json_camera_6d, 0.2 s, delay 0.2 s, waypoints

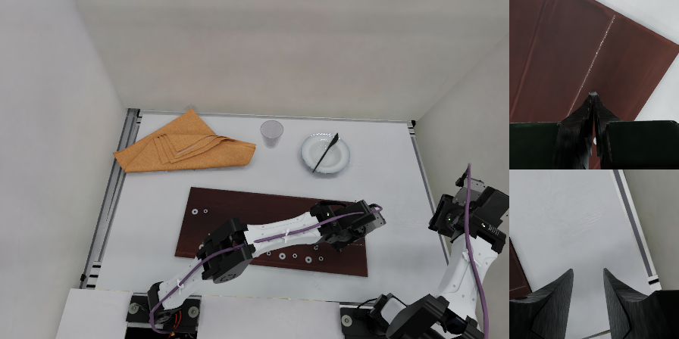R 514 148 875, 23 -11 97, 93 33 -18, 31. L 262 214 949, 50 27 82, 36 80 -48, 3. Camera 995, 0 -51 -86
{"right": {"position": [0.514, 0.148, 0.875], "rotation": [0.297, -0.938, -0.179, 0.927, 0.328, -0.180], "gripper": 0.031}, "left": {"position": [0.262, 0.214, 0.949], "rotation": [0.785, -0.539, -0.306, 0.361, 0.799, -0.481], "gripper": 0.003}}

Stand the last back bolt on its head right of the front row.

{"right": {"position": [0.514, 0.148, 0.876], "rotation": [0.296, -0.940, -0.172, 0.928, 0.326, -0.181], "gripper": 0.032}, "left": {"position": [0.284, 0.232, 0.956], "rotation": [0.795, -0.517, -0.319, 0.333, 0.810, -0.483], "gripper": 0.000}}
